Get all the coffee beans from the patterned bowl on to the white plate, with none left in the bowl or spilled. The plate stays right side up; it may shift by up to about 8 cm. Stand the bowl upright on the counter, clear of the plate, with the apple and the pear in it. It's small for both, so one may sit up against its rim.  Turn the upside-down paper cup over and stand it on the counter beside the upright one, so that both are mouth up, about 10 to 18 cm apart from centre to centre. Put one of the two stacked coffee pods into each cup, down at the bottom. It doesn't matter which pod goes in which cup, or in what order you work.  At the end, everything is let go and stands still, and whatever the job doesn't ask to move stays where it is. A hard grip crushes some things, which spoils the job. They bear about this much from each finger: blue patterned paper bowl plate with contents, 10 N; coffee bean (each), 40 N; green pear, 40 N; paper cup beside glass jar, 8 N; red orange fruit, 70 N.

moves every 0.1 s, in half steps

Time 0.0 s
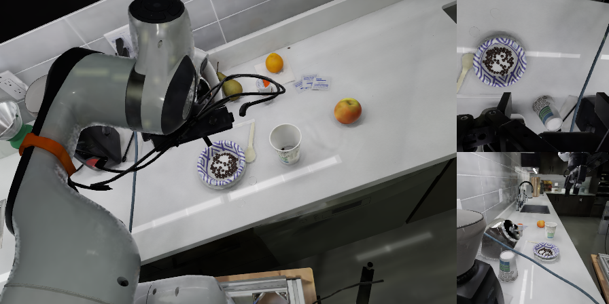C559 R434652339470595503411474462089e437589218

R487514520497514510487
R474528541495526518487
R462542559493538526489
R459550571491544529500
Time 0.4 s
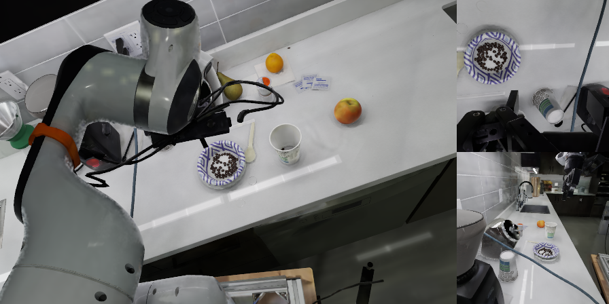C559 R430655344463593506410466473076e437587221

R458552573491546531500
R457550570491546531500
R457548565491548531500
R457546561491548531500
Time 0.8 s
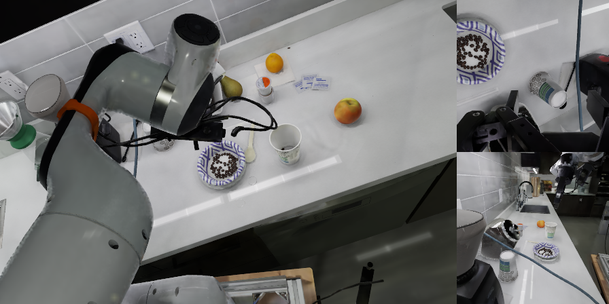C559 R424663354451586511413451495076e437584229

R455546556492548532500
R455544551492548532500
R456544545492548532500
R459544540491548531500
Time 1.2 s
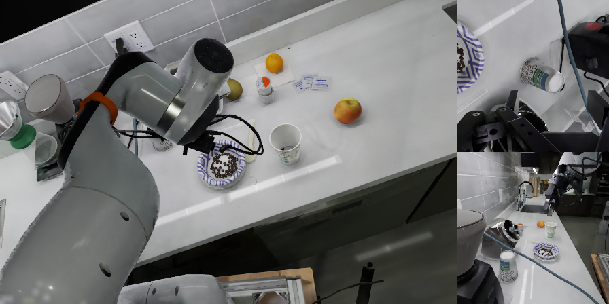C559 R418670362441578521423438516076e437583234

R461544536488546532500
R462544534487546534500
R463542532484544535500
R465542532482542535500
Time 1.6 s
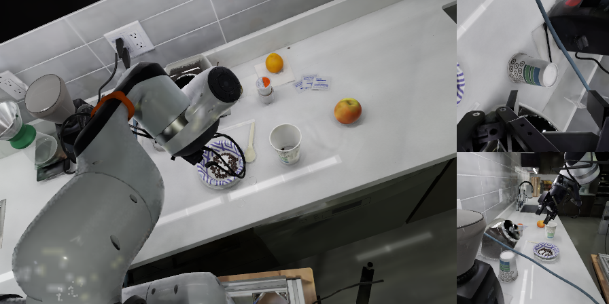C559 R412676366434569530440428535076e437582239

R469538529479538536500
R471536530477536535500
R474534529476534537500
R475534530473534538500
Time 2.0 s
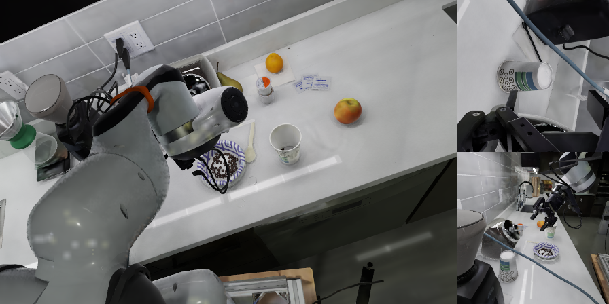C559 R407681370428559536462423551076e438581246

R476532528471532539500
R475530526470528541500
R474528525472526542500
R475524530472526542500
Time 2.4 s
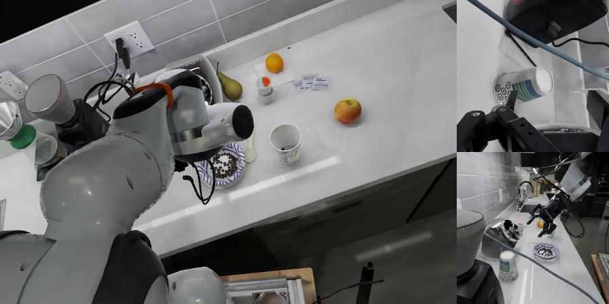C559 R404686372423551539483425564076e437581254

R475524530472528542500
R477524531471528543500
R476524528471526543500
R477526526471526543500
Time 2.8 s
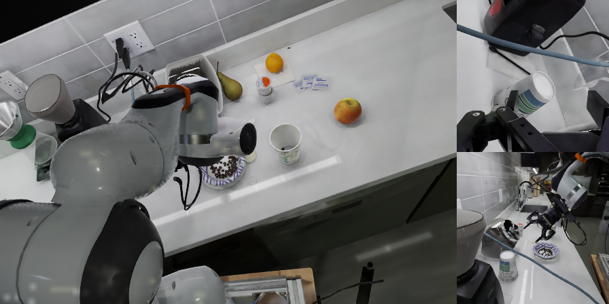C559 R400690374419539544507433574076e435581263

R479526523470526541500
R480528521470526541500
R479526514469526542500
R479528509471526543500
